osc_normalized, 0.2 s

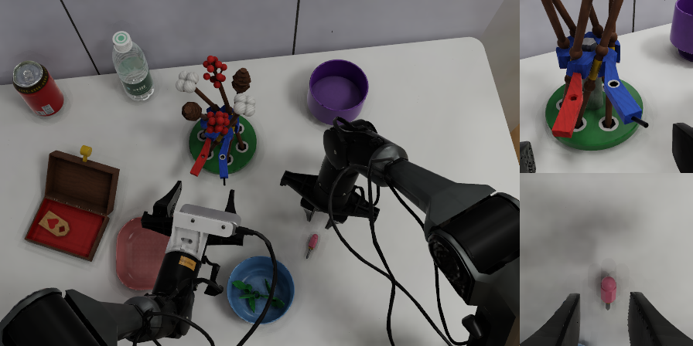R 283 -138 61, -20 13 -97, -51 -86 -1, 28. L 332 54 111, 89 -29 -34, -30 -95 1, 84. Camera 17 -1 1018, 35 -4 -94, -12 -99 0

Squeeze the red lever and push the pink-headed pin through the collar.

[-0.037, 0.010, -0.011, -0.009, 0.019, 0.006, 0.47, 0.003, 0.000, 0.003, -0.004, -0.004, 0.007, -0.58]
